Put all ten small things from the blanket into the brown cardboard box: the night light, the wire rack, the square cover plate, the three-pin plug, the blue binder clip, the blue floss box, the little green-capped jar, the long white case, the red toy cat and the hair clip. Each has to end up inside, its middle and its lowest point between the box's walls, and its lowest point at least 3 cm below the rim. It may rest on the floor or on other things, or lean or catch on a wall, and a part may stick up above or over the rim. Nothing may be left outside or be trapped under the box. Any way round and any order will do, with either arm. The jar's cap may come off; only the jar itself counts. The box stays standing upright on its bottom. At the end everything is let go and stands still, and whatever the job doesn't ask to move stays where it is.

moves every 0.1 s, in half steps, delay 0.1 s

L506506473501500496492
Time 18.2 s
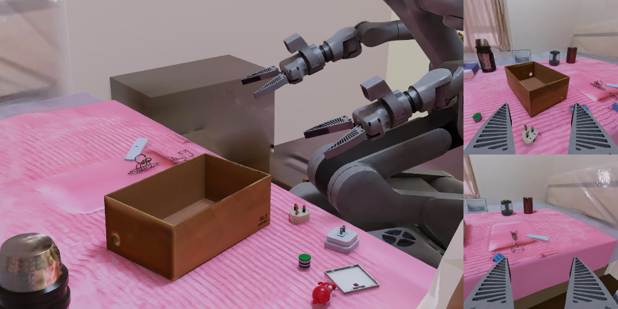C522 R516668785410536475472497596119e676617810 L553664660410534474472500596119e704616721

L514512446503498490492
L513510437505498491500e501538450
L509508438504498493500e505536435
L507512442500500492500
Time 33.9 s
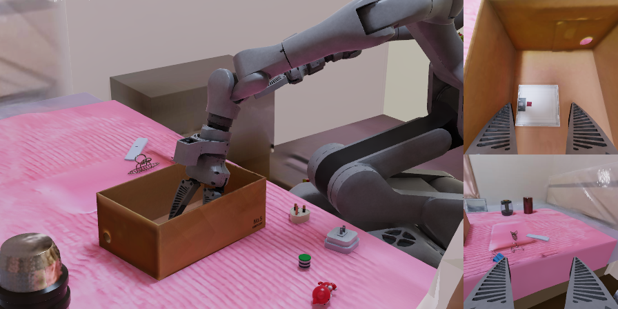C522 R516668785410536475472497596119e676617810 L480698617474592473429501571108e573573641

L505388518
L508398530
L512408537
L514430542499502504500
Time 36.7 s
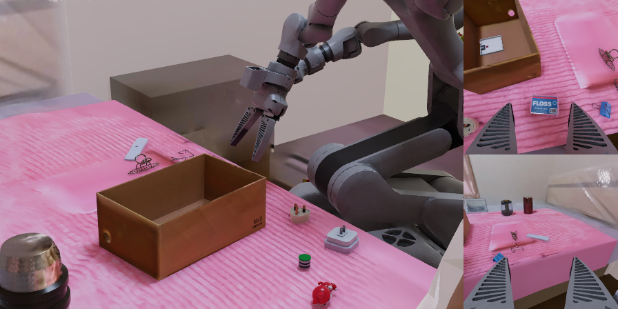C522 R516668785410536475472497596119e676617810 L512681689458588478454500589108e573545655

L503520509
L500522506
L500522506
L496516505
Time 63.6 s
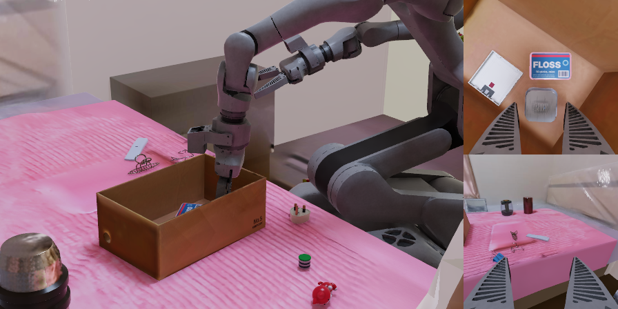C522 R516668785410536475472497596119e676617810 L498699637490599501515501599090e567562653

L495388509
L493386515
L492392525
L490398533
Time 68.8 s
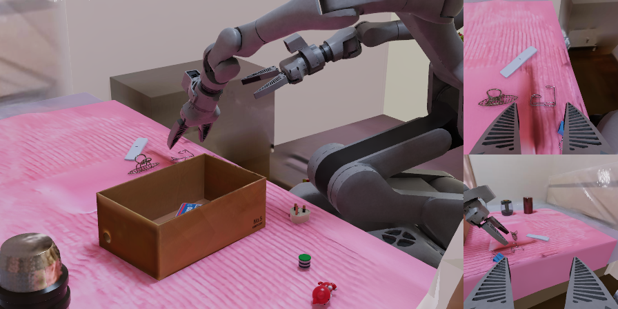C522 R516668785410536475472497596119e676617810 L471692732469582548584501554090e560570665

L495538517
L496532513501502498500
L497526510
L498522508
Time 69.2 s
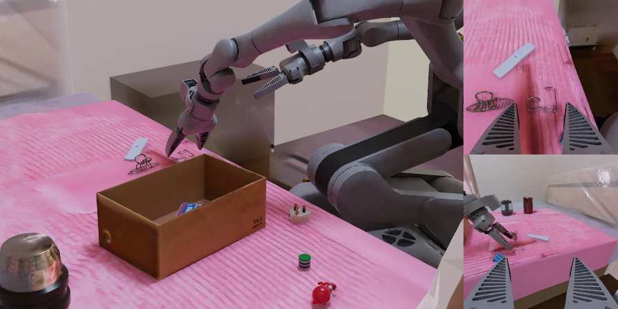C522 R516668785410536475472497596119e676617810 L469699736470582548585500553090e558576670

L500518506
L499516504
L499514504
L499514504
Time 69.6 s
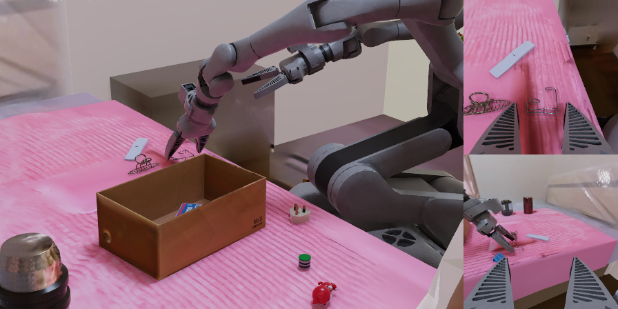C522 R516668785410536475472497596119e676617810 L468702737470582548585500553090e557578672

L499512502
L499512502
L500508500
L502504501
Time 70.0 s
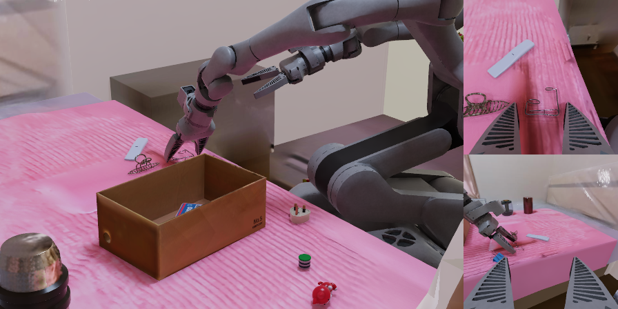C522 R516668785410536475472497596119e676617810 L468704738470582548585500553090e557580673

hold
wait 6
L501502498499500502495
L499502498499500502495
L499498498500500500492
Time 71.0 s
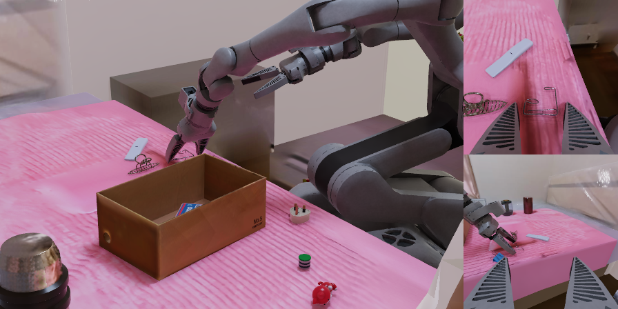C522 R516668785410536475472497596119e676617810 L469705738470582548585500552087e556580673

L498498499500500500492
L500500500500500500492
L500500500500500500492
L500500500500500500492
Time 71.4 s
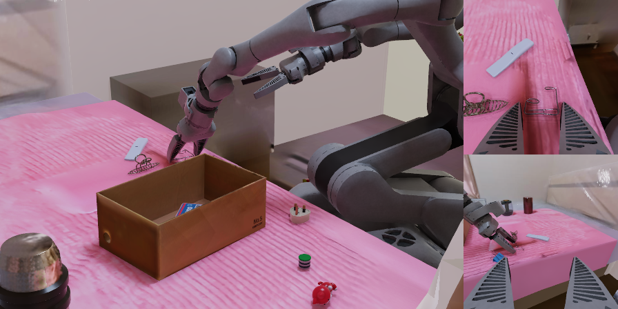C522 R516668785410536475472497596119e676617810 L468705738470582548585500552073e556580673

L500500500500500500492
L500500500500500500492
L500500500500500500492
L500500500500500500495
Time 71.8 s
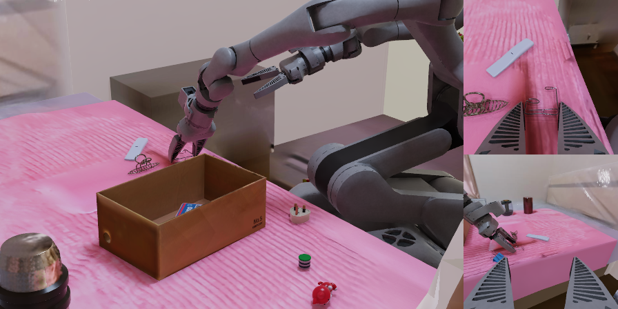C522 R516668785410536475472497596119e676617810 L468705738470582548585500552066e557580673

L500500500500500500495
L500478500500500500506
L501456498
L498420487
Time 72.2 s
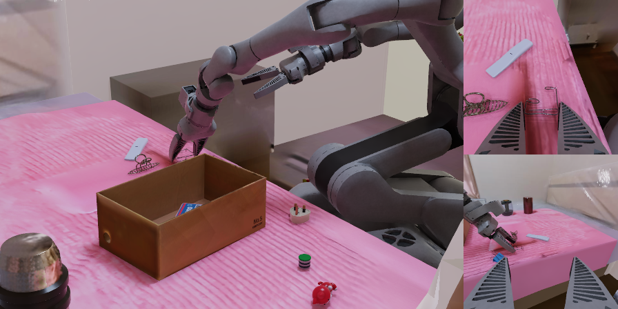C522 R516668785410536475472497596119e676617810 L469703738471583548586500552066e557578672

L496396478
L495428484
L495472494
L501494502
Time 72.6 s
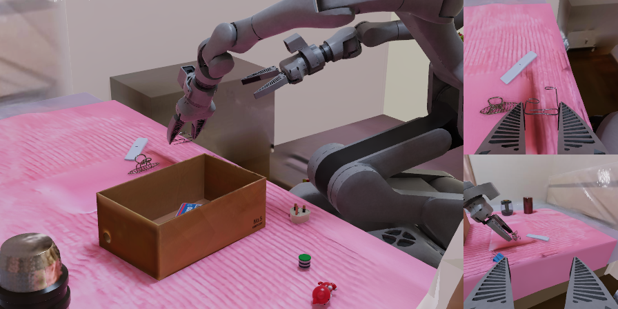C522 R516668785410536475472497596119e676617810 L468689735470583548585501552066e559569668

L503496503
L503496503
L501496502
hold
hold
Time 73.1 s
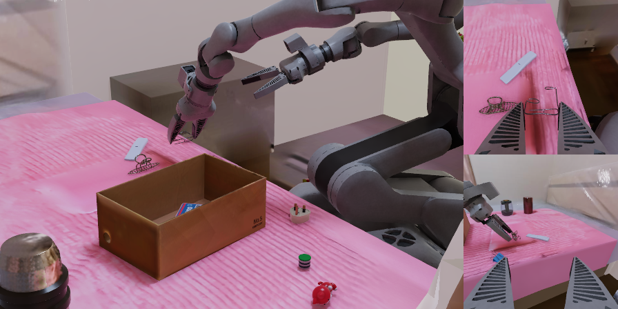C522 R516668785410536475472497596119e676617810 L469689735470582548585500552066e559568667

L496480478
L493462454500496500500
L490462436498490501500
L491470433498486499500
L491474428500482500500
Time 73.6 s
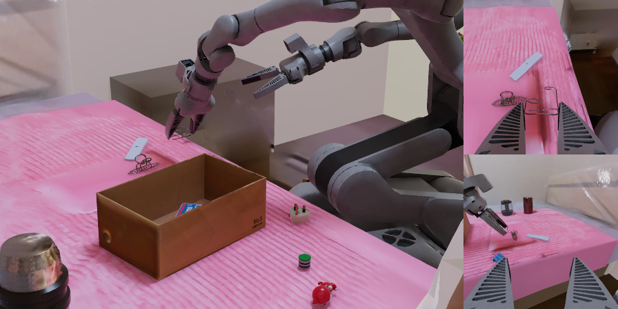C522 R516668785410536475472497596119e676617810 L467682727469582547583500556066e562564663

L491476428500480500500
L493476429498480499500
L491476428498480499500
L491478428500478500500e529494454
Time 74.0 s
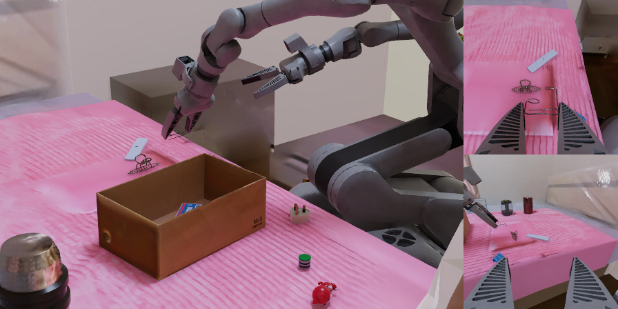C522 R516668785410536475472497596119e676617810 L466676713463583542575500566066e566560656

L491478426499476502500e529498454
L496486425498476499500
L494482429498476499500
L490478430500476500500
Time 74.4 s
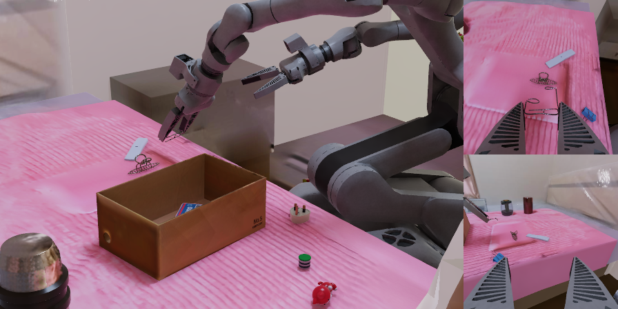C522 R516668785410536475472497596119e676617810 L464672699456583535563500578066e571558648

L490478430500476500500
L491480428500474500500
L492480431499474502500e524504470
L492482431499476502500e523506472
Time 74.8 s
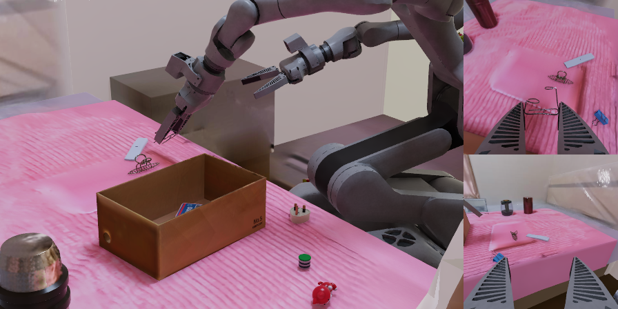C522 R516668785410536475472497596119e676617810 L461667685450582527548500588066e575556644

L497492428501476498500
L495492427501474498500
L491488426498474499500
L491486426498474499500
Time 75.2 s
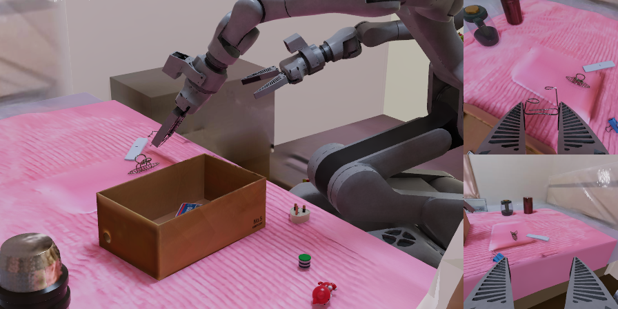C522 R516668785410536475472497596119e676617810 L460665672447583518531500595066e579557640

L489486428500476500500
L489490426499476502500e511512485
L491490426499476502500e509514484
L500506425501476498500
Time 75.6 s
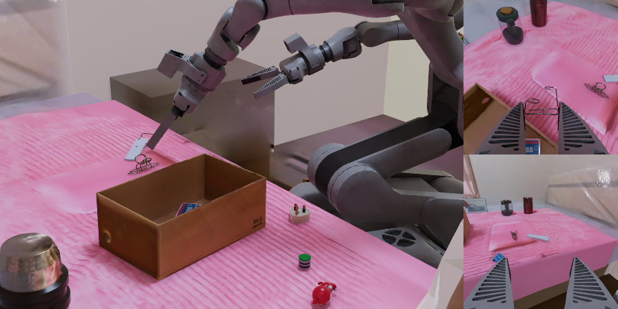C522 R516668785410536475472497596119e676617810 L458661657443582508515500599066e581557638

L496504425499478498500
L493502427498480499500
L493504429500480500500
L493508429500480500500
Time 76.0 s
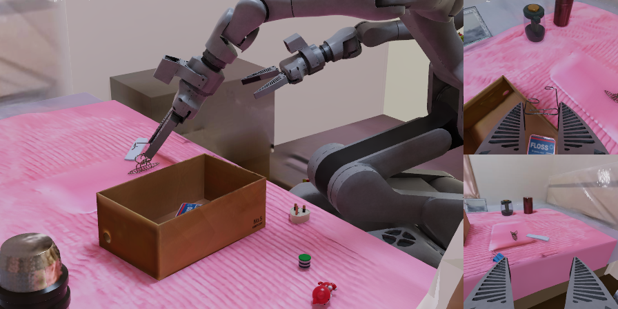C522 R516668785410536475472497596119e676617810 L456660643443582499499500600066e581558637

L493508427500482500500
L493514429500484500500
L494520431501486498500
L495532436499494498500
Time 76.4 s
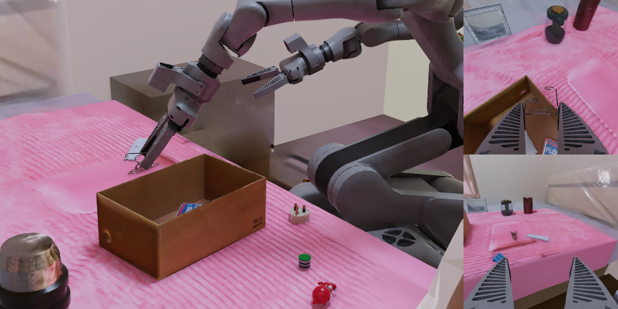C522 R516668785410536475472497596119e676617810 L454661628443582493487499599066e580560638

L495538434e482532505
L499554448e484540504
L506574460
L503576478
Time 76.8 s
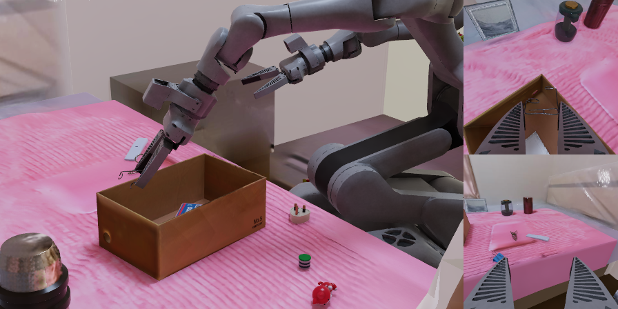C522 R516668785410536475472497596119e676617810 L453668617444582492485499599066e576566639

L501576490
L503580497
L504580495
L504576495
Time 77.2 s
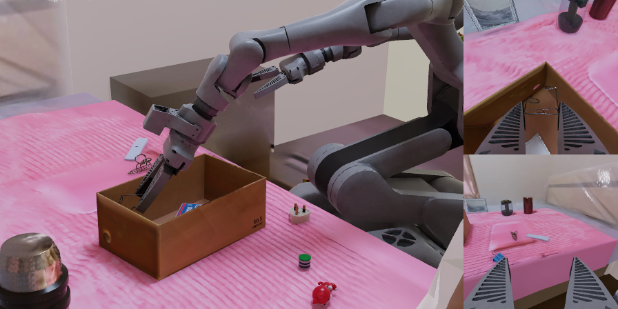C522 R516668785410536475472497596119e676617810 L453682616444582492485499599066e573573641

L503564497
L503552497e494538505
L503534497e500526500
L511538497
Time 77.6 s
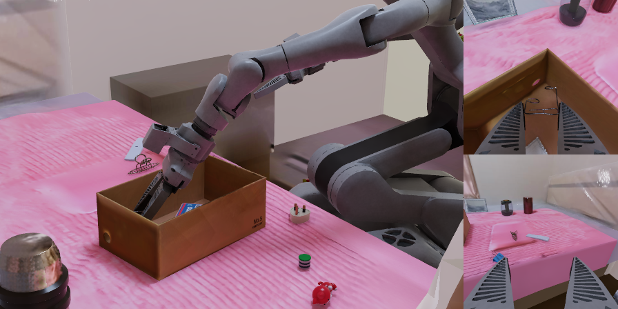C522 R516668785410536475472497596119e676617810 L452692616443582492485500599066e571580643

L505532497
L501526496
L503524497
L503520497
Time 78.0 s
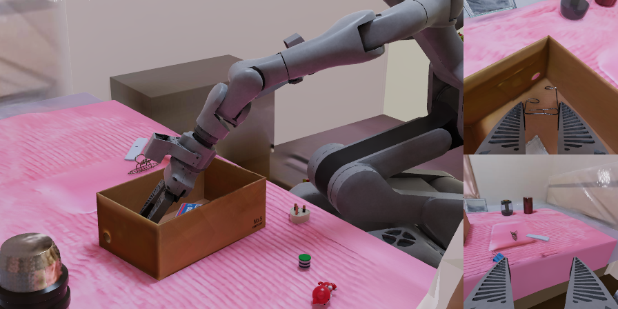C522 R516668785410536475472497596119e676617810 L453697616444582492485499599066e570583644

L503518497
L501518496
L502518494
L501518496
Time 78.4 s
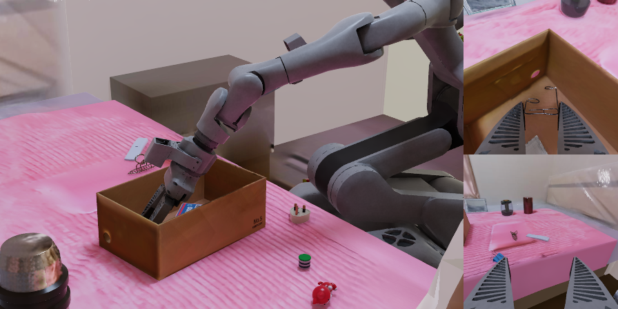C522 R516668785410536475472497596119e676617810 L453699616444582492485499599066e570584644

L503514497
L503510497
L502506494
L502506494
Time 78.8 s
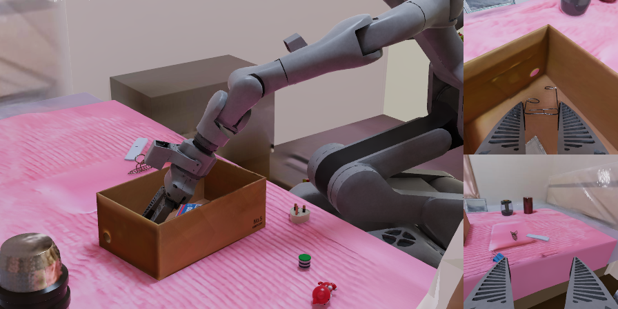C522 R516668785410536475472497596119e676617810 L453701616444582492485499599066e569585645

L504506495
L504506495
L501504496
hold
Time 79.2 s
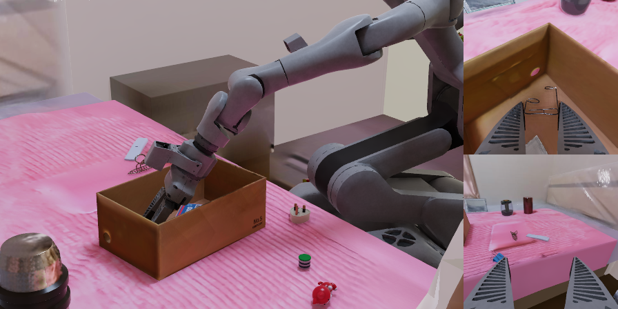C522 R516668785410536475472497596119e676617810 L453701616444583492485500599066e569586645

hold
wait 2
L501500498500500500516
L500500500500500500516
L500500500500500500510
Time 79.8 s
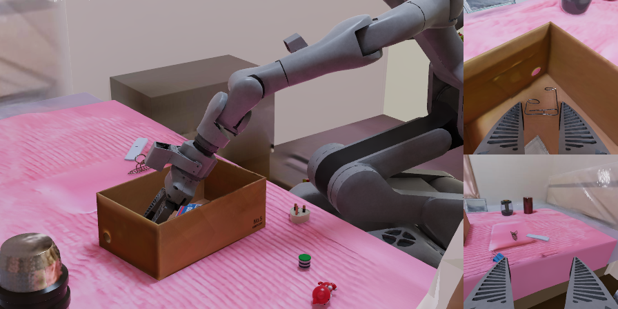C522 R516668785410536475472497596119e676617810 L453701615444583491485500599076e569586645

hold
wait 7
L504458501
L506416500
L510388495
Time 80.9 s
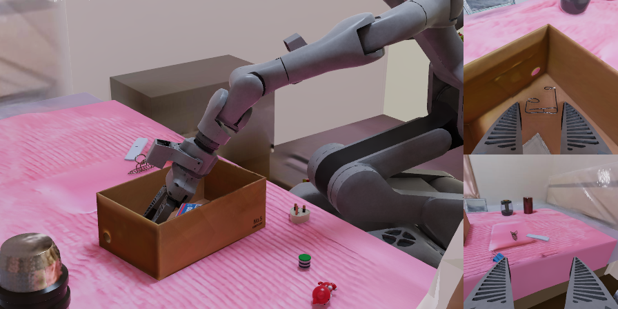C522 R516668785410536475472497596119e676617810 L454698615445583491486501599081e571583643

L517386493
L528392490
L535396490e565458451
L541414490502498501500e561470458
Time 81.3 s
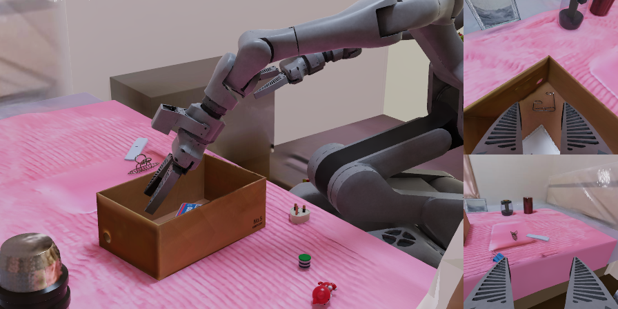C522 R516668785410536475472497596119e676617810 L458676615444583492486501599081e580571634

L554446481501496496500
L555454485502494494500
L557456486502496494500
L560466487502496492500
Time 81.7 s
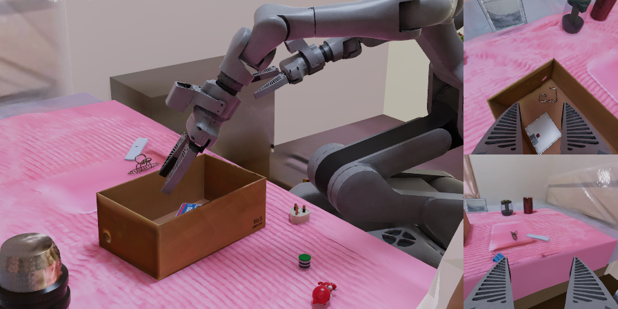C522 R516668785410536475472497596119e676617810 L469666611447584490483501599081e591566628

L564474484502494492500
L565480486504494493500
L567486485504494493500
L567492485502494492500e546504481
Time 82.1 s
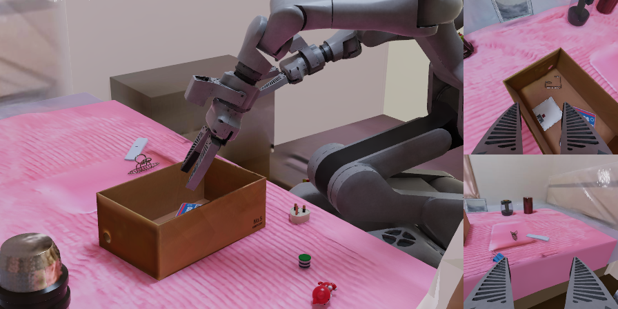C522 R516668785410536475472497596119e676617810 L482662608452587490480500598081e599563624

L567498485502494492500
L573514487504494489500
L571514486504494489500
L569512488503494490500
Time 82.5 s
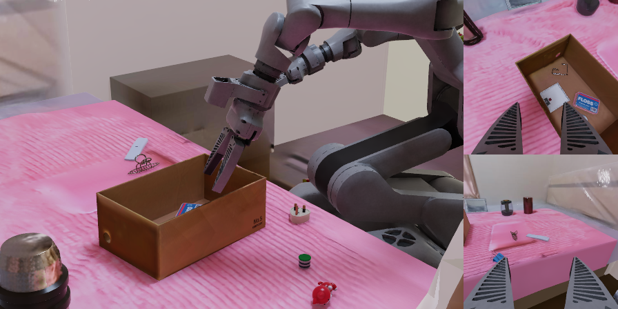C522 R516668785410536475472497596119e676617810 L495663605458590489475501597081e607564621

L569514488505494491500
L567516487505494491500
L567518487503492490500
L564522488503494490500
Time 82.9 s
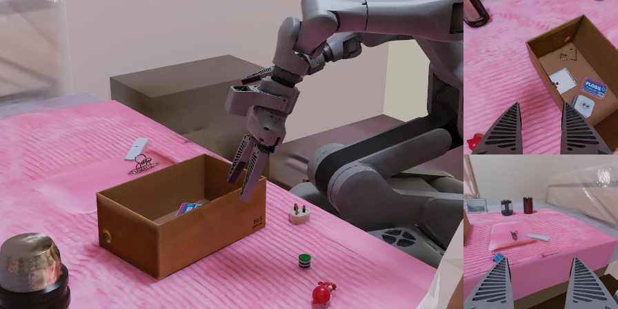C522 R516668785410536475472497596119e676617810 L509667602465593489471501596081e614565619

L564524488505494491500
L564526488505494491500
L564528490505494491500
L564530490505494491500
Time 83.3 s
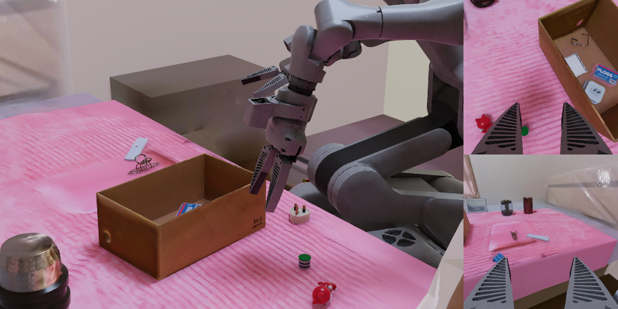C522 R516668785410536475472497596119e676617810 L521672598471595489467501594081e619566618

L564534490505494491500
L563536492505496491500
L563538492504496493500
L540524493502498494500
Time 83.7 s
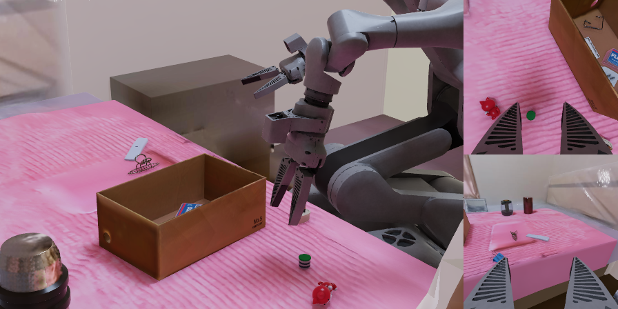C522 R516668785410536475472497596119e676617810 L533678596477597491463500593081e624568617

L533522495501498496500e510496501
L533524493501498496500
L514504488501496502500
L510504495
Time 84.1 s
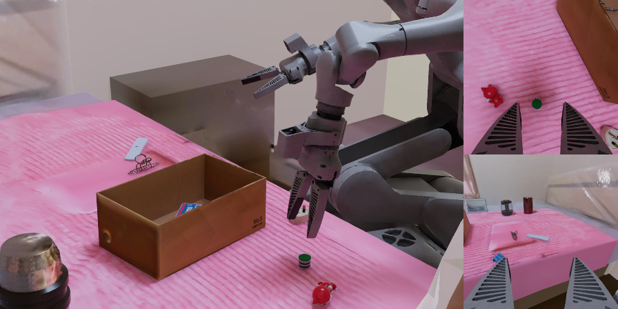C522 R516668785410536475472497596119e676617810 L541684595481598491461500592081e627569617

L511512497
L511518499
L511520499501500498500
L509516499
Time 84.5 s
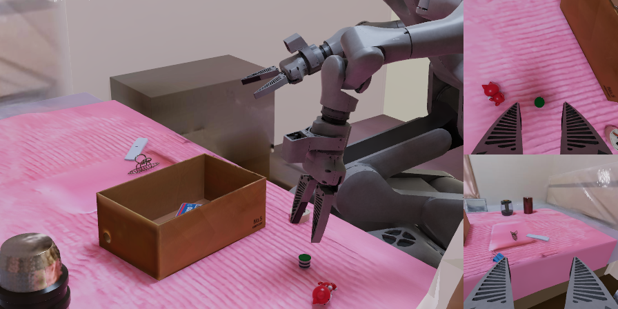C522 R516668785410536475472497596119e676617810 L543687594481598492461500592081e629570617

L507512498
L506510500
L506510500
L506510500
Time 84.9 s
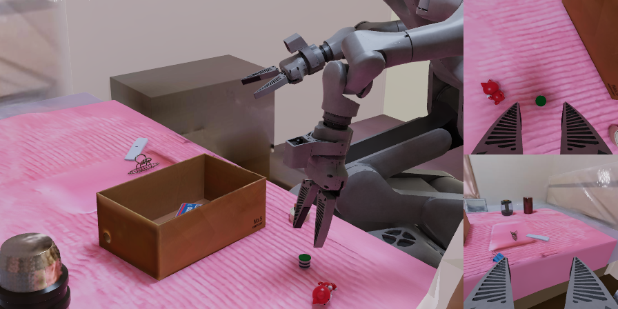C522 R516668785410536475472497596119e676617810 L544689593481598492461500592081e629570617

L506510500
L504506499e496492501
Le494492500
L475476492
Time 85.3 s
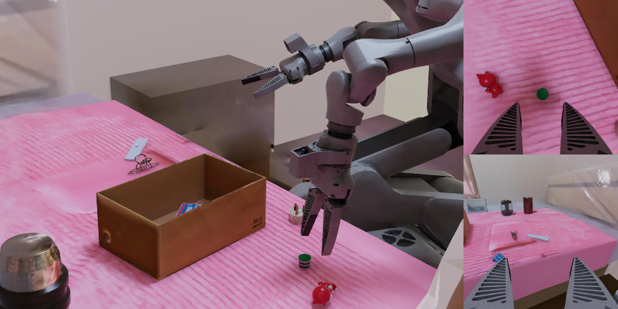C522 R516668785410536475472497596119e676617810 L548693594483598492461500592081e629571617

L488488498
L494494498
L494494498
L496496499
